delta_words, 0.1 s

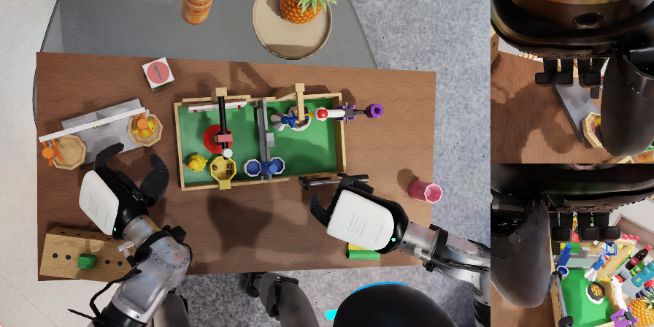R 287 729 -105, -16 93 34, 95 24 -21, 38, tips -30 -71 206, -29 -125 216, -11 -72 124, 12 -75 124, 33 -86 130. L -54 771 -17, 23 74 63, -95 3 31, 49, tips 3 71 202, 4 137 209, 10 76 122, 32 81 120, 54 87 122. Camera 1016, 18 98 -5, 98 -18 0

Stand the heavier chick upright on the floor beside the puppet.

R right 0 tipaway 0 open 8t500499500i500501500m500500500r500500500 L right 1 down 4 away 16 tipaway 1 tipleft 1 open 8t500500500i500500500m500500500
